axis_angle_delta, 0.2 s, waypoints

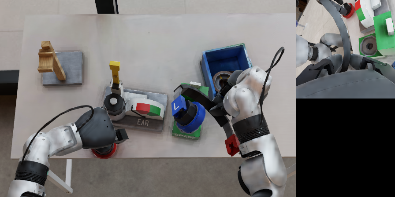R 329 -154 128, -41 71 -57, 69 -17 -71, 9, tips -23 79 126, -23 96 123, -56 47 56. L 284 101 45, 0 -1 -100, 16 -99 1, 54, tips 14 46 127, 13 109 132, 44 34 51. Camera 39 1 1029, 34 -1 -94, -3 -100 0

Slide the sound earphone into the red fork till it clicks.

right position: 0.0 0.0 0.0; rotation: 0.79 0.39 0.47 0.1; gripper: 0.0; thumb: 0.0 0.0 0.0; index: 0.0 0.0 0.0
left position: 0.0 -0.1 -0.9; rotation: 0.78 -0.13 -0.62 0.4; gripper: 6.0; thumb: 0.0 0.0 0.0
